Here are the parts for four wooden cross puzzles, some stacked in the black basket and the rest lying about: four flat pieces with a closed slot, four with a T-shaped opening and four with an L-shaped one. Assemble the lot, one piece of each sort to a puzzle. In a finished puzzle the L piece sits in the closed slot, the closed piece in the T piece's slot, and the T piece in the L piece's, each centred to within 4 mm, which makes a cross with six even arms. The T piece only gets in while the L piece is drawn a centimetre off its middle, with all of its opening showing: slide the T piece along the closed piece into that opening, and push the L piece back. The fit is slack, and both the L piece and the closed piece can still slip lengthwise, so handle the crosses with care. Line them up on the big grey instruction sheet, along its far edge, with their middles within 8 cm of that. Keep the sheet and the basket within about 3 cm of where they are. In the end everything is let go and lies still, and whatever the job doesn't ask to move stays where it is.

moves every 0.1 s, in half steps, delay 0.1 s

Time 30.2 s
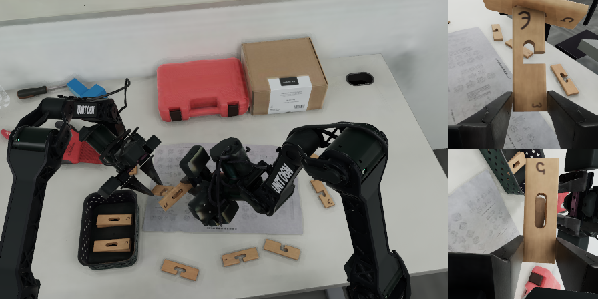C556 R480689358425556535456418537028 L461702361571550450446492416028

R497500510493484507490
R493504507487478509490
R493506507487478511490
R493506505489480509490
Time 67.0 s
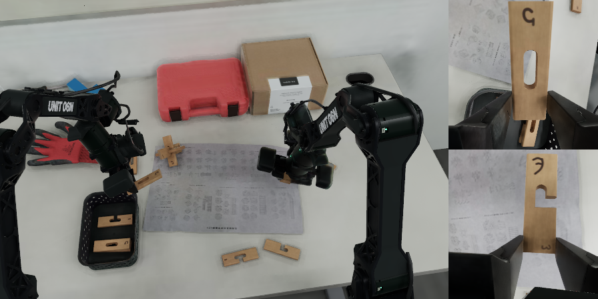C556 R542714372484597516597519482029 L449697360537590476530464412028

R467486487523466506490 L528484505487488493490
R467486487525466507490 L530484505487488491490
R467486489525466507490 L530484505487488493490
R467488487525466507490 L530482505487490493490
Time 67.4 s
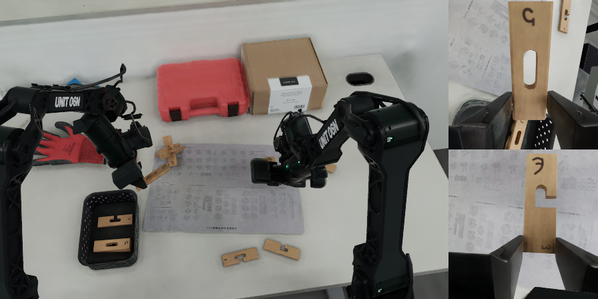C556 R536711370474593528597524509029 L455694361543585471535454418028

R467488489526468505490 L528482505485490492490
R467488487526468505490 L528484503485490492490
R469486487526468503490 L528484503484488494490
R467486485528468503490 L528484503484488494490
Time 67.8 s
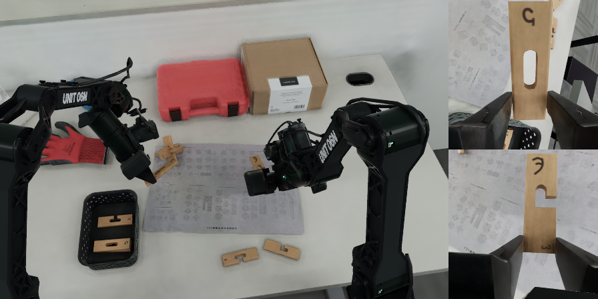C556 R529709368463586536591524535029 L461691362550580466538445426028

R469488487528468503490 L528484505484490494490
R467488487528468503490 L528484505484490494490
R467488487528470503490 L528484505484490494490
R469488485530470503490 L528484505484490494490
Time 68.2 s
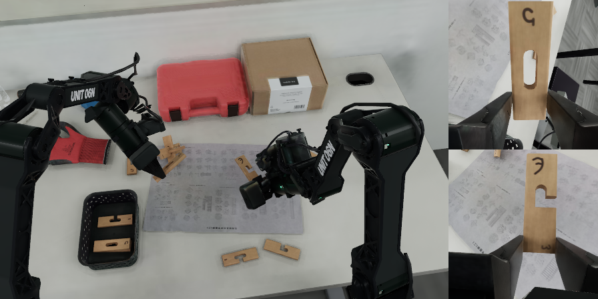C556 R524706367454578542581518556029 L466688363555575462540437434028

R469488487530470503490 L528486505484490494490
R469488485530470501490 L532486505484490494490
R469488487530472501490 L534488503484490494490
R469488487530472501490 L534488503484490496490
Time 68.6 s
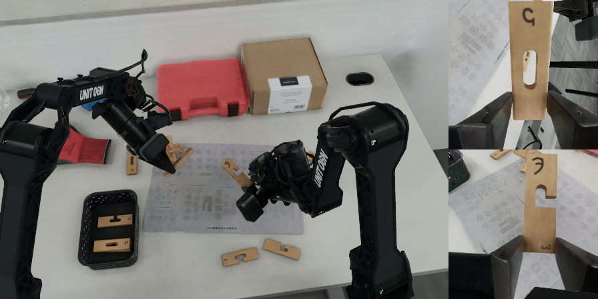C556 R516703364442566547565504576029 L473685364561567458542428445028

R469488487530474501490 L536492502484492496490
R473490487528476501490 L534494501486492497490
R483494490520484502490 L526496499490494497490
R487494493514488501490 L520502498494496499490
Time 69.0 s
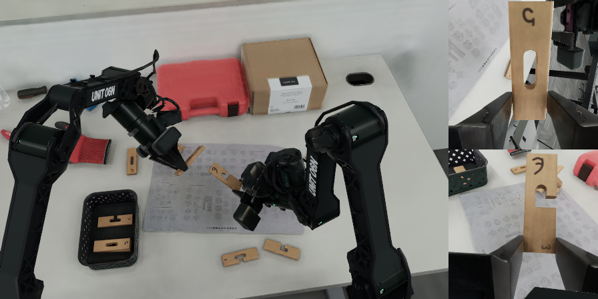C556 R511701362433556548551489585029 L479684364565562455544422455028

R489496493512490499490 L516506498
R491496493510492499490 L516508498498500500490
R492498495508494501490 L512506497
R494498497506494501490 L510506501
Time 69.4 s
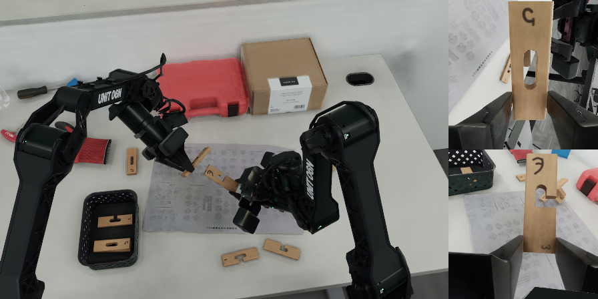C556 R509700361430552548546482587029 L483685363565560455544421458028

R492498495508494501490 L510504499498498500490
R492498495508494501490 L512504499
R494498495506496501490 L510504499
L504504498
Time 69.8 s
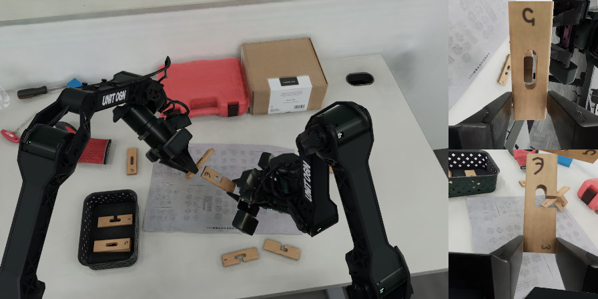C556 R507700361427549548543478588029 L485686363566560454544420459028

hold
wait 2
L500504500
L504508498500502500490
L504510496
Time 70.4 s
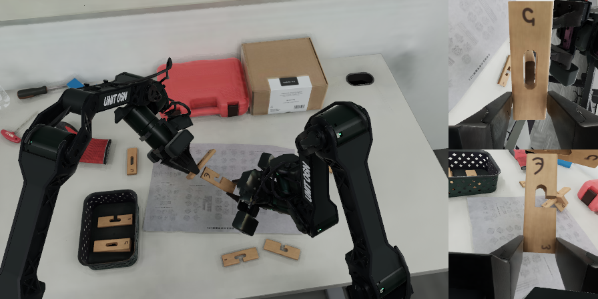C556 R507700360427549548542477588029 L485686363566560454544420459028

L505508492
L503506490
L501502488
L499498488
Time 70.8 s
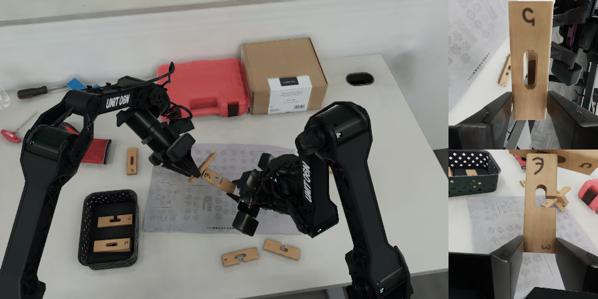C556 R507700360427549548542477588029 L486688361566560454544420459028

L497498488
L499498488500498500490
L501498490502494496490
L505502492507486493490
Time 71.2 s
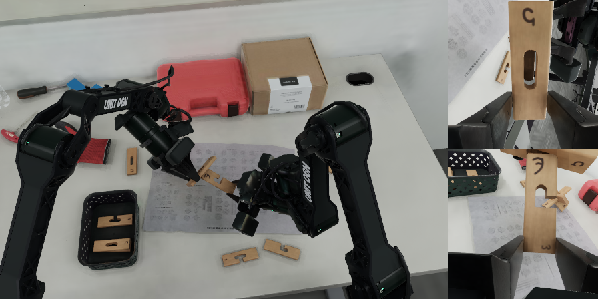C556 R507700360427549547542477588029 L485688359566560455544420459028

L509508495511480489490
L508508497511478487490
L508508497511480489490
L506508499511482489490
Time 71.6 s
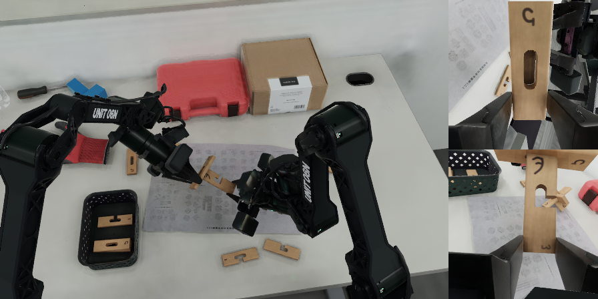C556 R507700360427549548542477588028 L487689358575558468544420459028

L504506500505490494490
L506504501
L508504501
L506504501
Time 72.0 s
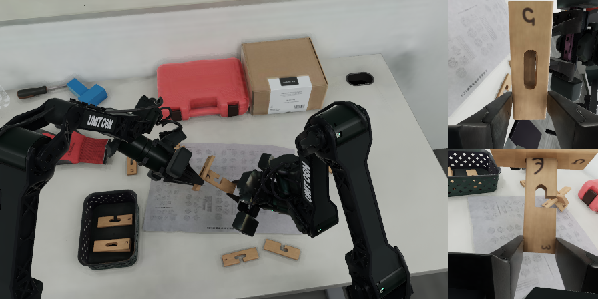C556 R507700360427549548542477588028 L488690358579556475544420460028

hold
hold
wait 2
L510508497
L525516494502498498490
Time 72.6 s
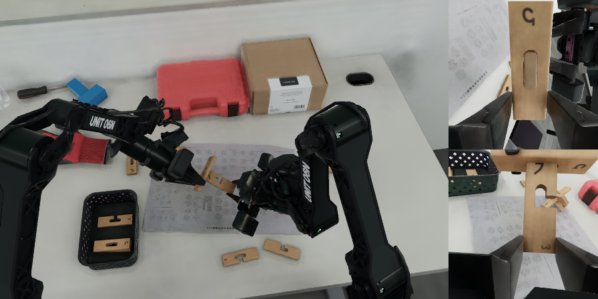C556 R507700360427549548542477588028 L489690358579556475544420459028

L533522491
L533522491
L521514494
L517514494
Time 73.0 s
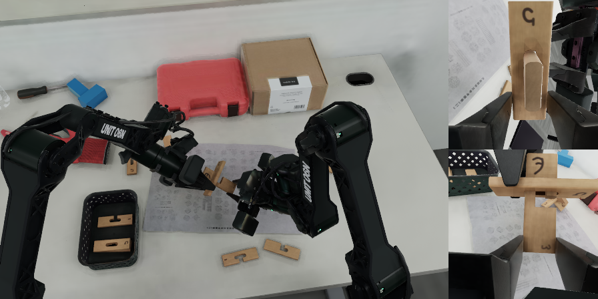C556 R507700360427549548542477588029 L495694356580556476544420459028

L519514494
L521514494
L513510495
L508508497
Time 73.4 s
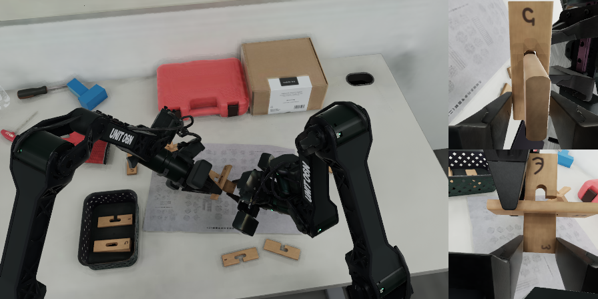C556 R507700360427549548542477588029 L499697355580556476544420459028

L510506497
L510508497
L510508497
L508506497
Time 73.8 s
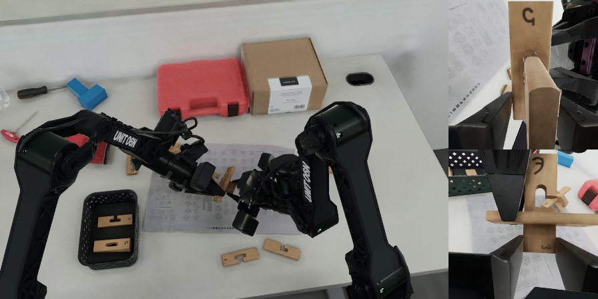C556 R507700360427549548542477588029 L500698355580556476544420459028

L508506497
L504504496
hold
hold
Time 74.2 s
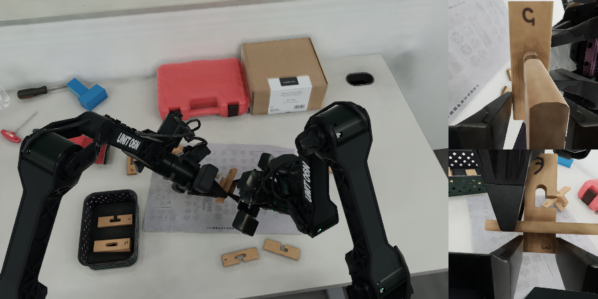C556 R507700360427549548542477588029 L502699354580556476544420459028

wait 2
L500502500500500500516
L500500500500500500516
L500500500500500500514
hold
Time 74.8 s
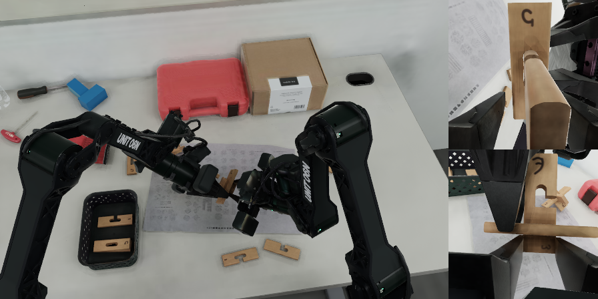C556 R507700360427549548542477588029 L502699354580556476544420459040

hold
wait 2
L480490500
L460478500
R498502500508492497490 L440476502504502502500
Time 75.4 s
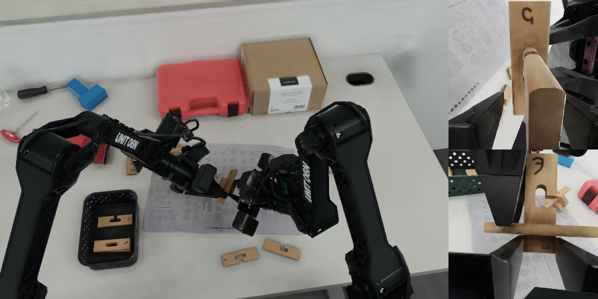C556 R507700360427549548542477588029 L499698354579556476544420459042

R498504500515484491490 L432480501509504507500
R496504498517482492490 L434484499511504507500
R496506496517480492490 L434500501519504512500
R496508496521480490490 L432514501526508517500
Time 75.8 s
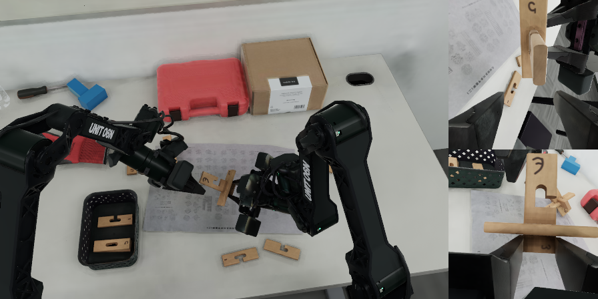C556 R506700360425548545532468589029 L486694355577560478546425453042

R496504498517484492490 L452514499521506512500
R496506498517484492490 L452516501521508514500
R496508496521478492490 L442522500526512519500
R496508496527474491490 L432528501532516525500
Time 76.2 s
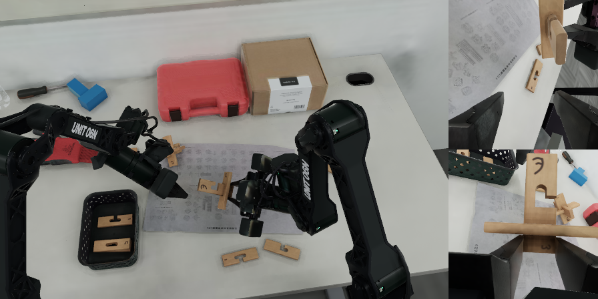C556 R506702359422547541518455587029 L475697354569571484550438440042

R496506496527474491490 L432532499529516527500
R494508495527476493490 L432530499525518527500
R494508495527476493490 L432530501523520526500
R496508496527476493490 L431528503523522526500
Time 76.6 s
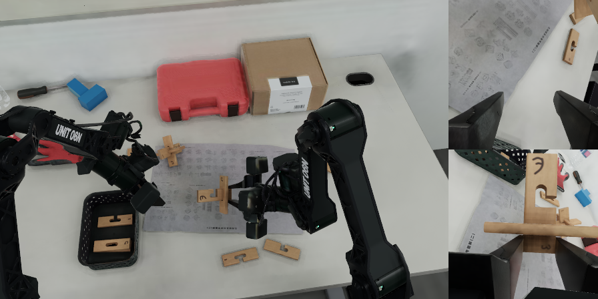C556 R505703359418545535500439579029 L461703354553584492550460423042

R496508496529476493490 L432528501521522528500
R496508496529476495490 L430528501519524530500
R496508496529478495490 L430530499517524530500
R494508495529478495490 L430528501515526530500
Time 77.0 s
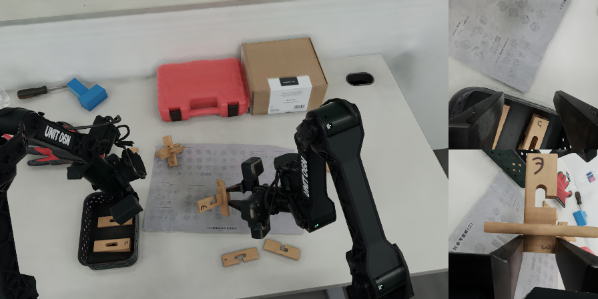C556 R504704358414542529485425564029 L447708354535594497542481411042

R494508495531478495490 L430528501511526529500
R496504498518486498490 L458518500506516519500
R498504498516488500490 L464516498504514517500
R498504498516486500490 L462516500504516519500
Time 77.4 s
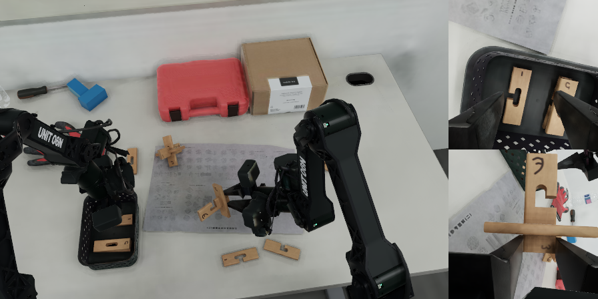C556 R503705357412540525476416548029 L436713355519598499530493405042

R498504498518486498490 L458518500502516518500
R498504498510492499490 L476510500501510510500
L482508500501508508500
L480508500501508508500
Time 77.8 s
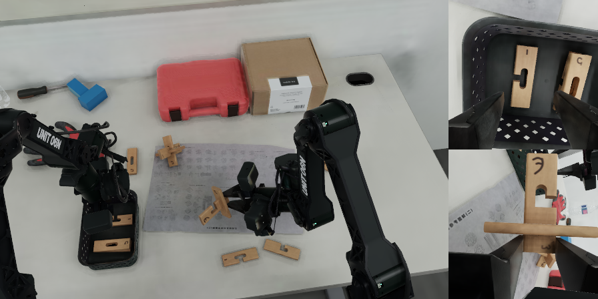C556 R503706357410538522472412539029 L430715354510600499522497403042

L480508500501510508500
L482508500499508508500
L486508501499506506500
L488504501501506506500
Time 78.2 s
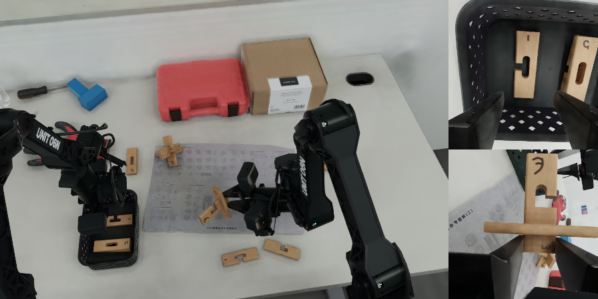C556 R502706357410538522472412539029 L426717354504600499517498401042

L490504501501506506500
L490506499499504506500
L488506499500504504500
L492502501
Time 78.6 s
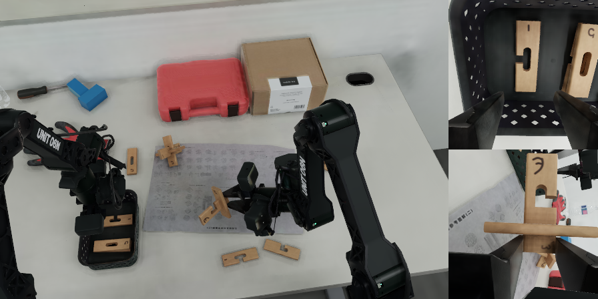C556 R502706357410538522472412539029 L424718354500600499514499401042

hold
hold
hold
L500512500500502500500
L498524500500504502500
